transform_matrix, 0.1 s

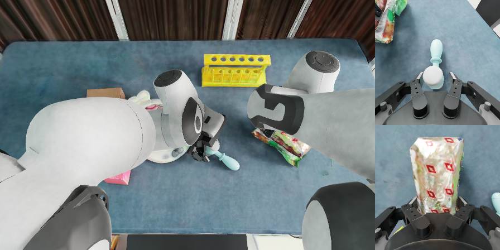R 547 -305 65, 0 0 -100, -71 70 0, 85. L 475 -95 35, -22 -36 -91, -86 51 1, 56. Camera 193 -28 862, 41 1 -91, 1 -100 -1
right matrix: -0.702 -0.712 -0.003 0.547 -0.712 0.702 -0.004 -0.305 0.005 -0.001 -1.000 0.065; gripper: 0.085
left matrix: -0.459 -0.860 -0.221 0.475 -0.783 0.510 -0.356 -0.095 0.420 0.010 -0.908 0.035; gripper: 0.056

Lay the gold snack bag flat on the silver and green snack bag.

right matrix: -0.704 -0.710 -0.005 0.547 -0.710 0.704 -0.005 -0.305 0.007 0.000 -1.000 0.088
left matrix: -0.459 -0.861 -0.221 0.478 -0.783 0.509 -0.356 -0.097 0.419 0.009 -0.908 0.036; gripper: 0.016
